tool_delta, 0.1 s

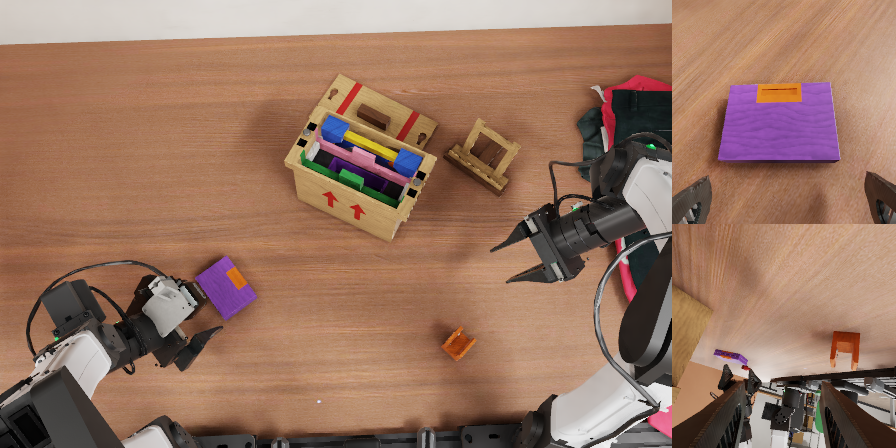R 249 796 242, -67 73 -16, 46 23 -86, 45. L -214 862 190, 56 66 51, 64 4 -76, 90. Camera 896, 0 93 36, 100 0 0

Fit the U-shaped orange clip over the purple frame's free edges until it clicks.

R500500500500500500499 L503502500499502496501
